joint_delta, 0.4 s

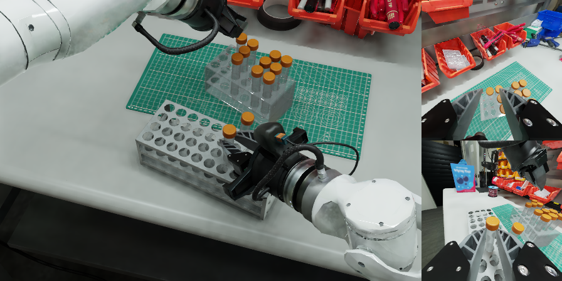R joints -11 -38 -3 -119 79 15 -16, 483 72 120, 58 73 -36, 80 -60 7, 15. L joints -28 -61 39 -59 -107 32 -22, 697 106 176, 56 -45 -69, -63 -77 -2, 31. Camera 13 0 765, 58 13 -80, 21 -98 0

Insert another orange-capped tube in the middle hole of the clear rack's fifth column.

R563506554482584570497485 L387614459303477574588501
